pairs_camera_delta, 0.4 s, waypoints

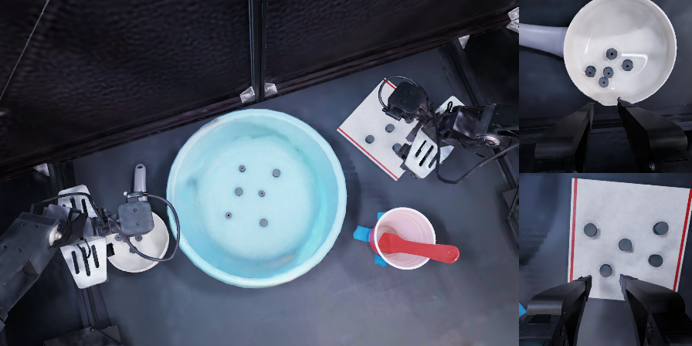R 281 -53 741, -20 5 98, 62 -77 16, 31. L -272 115 677, -1 20 98, 30 94 -19, 23. Camera 751, 0 -20 -98

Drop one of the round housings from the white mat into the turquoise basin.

R: position x=-3 y=+3 z=+24 rotation rx=-0.2 ry=+0.4 rz=-0.3 grip=-1 | L: position x=+0 y=+0 z=+0 grip=-1
